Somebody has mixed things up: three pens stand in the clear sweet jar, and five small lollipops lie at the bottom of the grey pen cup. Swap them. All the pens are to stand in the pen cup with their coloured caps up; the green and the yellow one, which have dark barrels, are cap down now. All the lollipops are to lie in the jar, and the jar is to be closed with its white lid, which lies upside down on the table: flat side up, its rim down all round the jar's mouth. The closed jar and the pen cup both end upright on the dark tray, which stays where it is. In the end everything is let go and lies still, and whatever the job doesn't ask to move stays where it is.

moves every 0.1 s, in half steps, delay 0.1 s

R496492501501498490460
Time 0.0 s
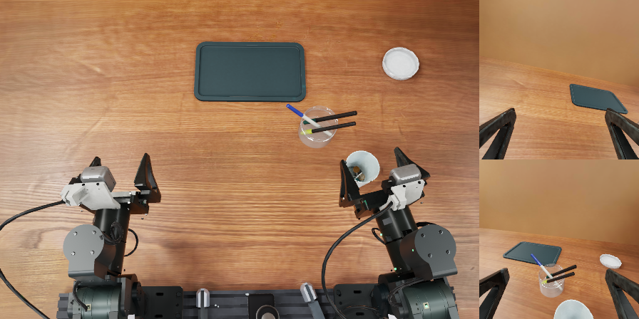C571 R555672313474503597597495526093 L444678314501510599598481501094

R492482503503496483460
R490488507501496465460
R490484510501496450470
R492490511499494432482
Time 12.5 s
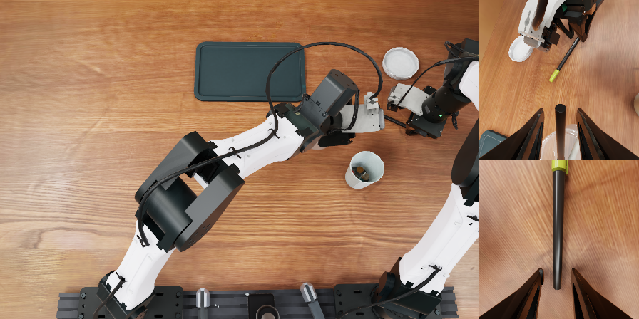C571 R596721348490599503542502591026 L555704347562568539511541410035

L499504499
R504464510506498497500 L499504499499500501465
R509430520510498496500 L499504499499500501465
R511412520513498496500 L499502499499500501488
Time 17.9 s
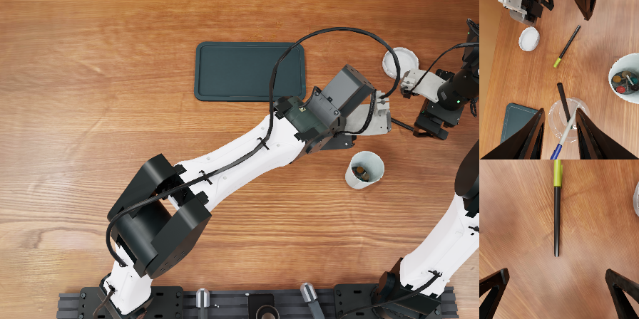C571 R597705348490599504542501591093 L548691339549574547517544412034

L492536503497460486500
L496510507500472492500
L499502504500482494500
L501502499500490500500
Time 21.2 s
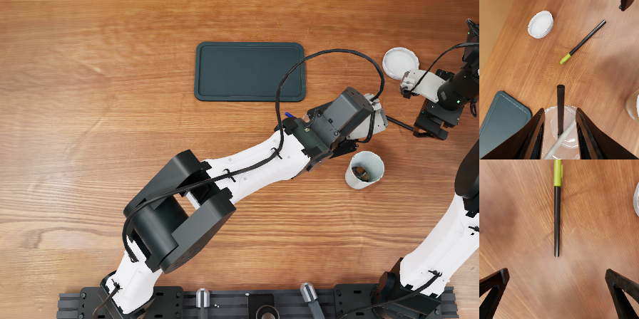C571 R597705348490599504542501591093 L549699343544571555536542417034

L521532513497506500500
L521532513497504500500
L516522510
L513514507
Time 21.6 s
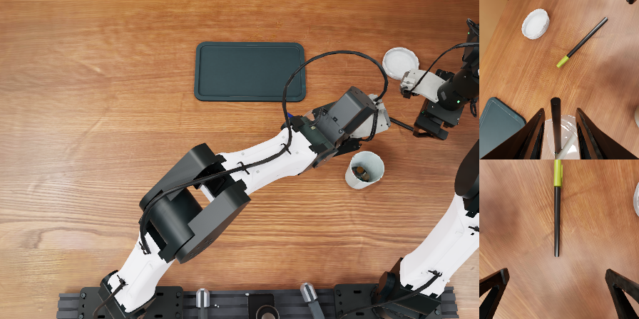C571 R597705348490599504542501591093 L553704346544572554534542416034

L503506506499500499500
L497500509500496500500
L496498507
L496500504
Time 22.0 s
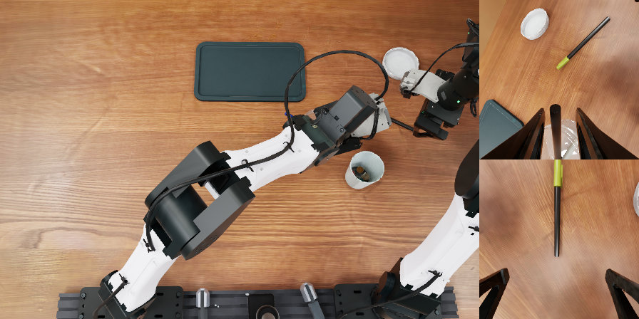C571 R597705348490599504542501591093 L554705347545572554534542416034

L496504501
L494506500
L494506500
L494504500
L494504500
L496504499
L496504499
L496504499
L496504499
L496504499
L497504500
L497504500
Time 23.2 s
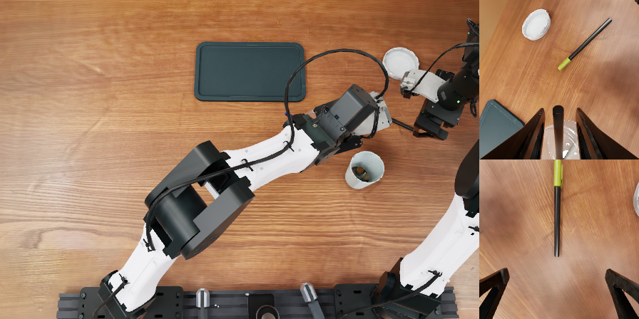C571 R597705348490599504542501591093 L554705347544571554535542416034

hold
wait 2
L499502499500500500467
L499502499500500500467
L499502499500500500489
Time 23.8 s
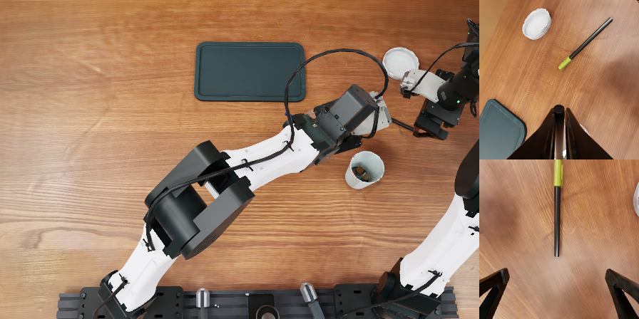C571 R597705348490599504542501591093 L553705347544571554535542416010

L499502499500500500494
L499502499500500500494
L499502499500500500494
L507480484
L517456469497502500494
L525426469499504499494
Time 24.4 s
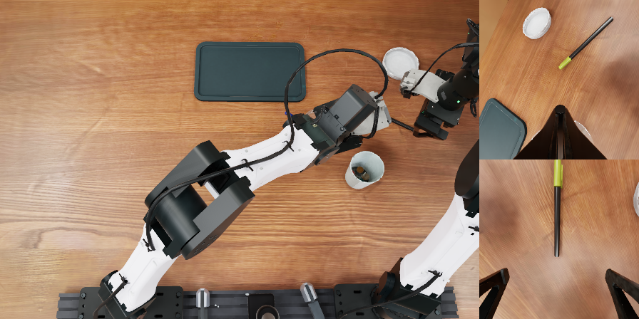C571 R597705348490599504542501591093 L553705347543572554535542416007

L541396470501506493494
L554384480504506493494
L558380490504504493494
L538356490508512497494
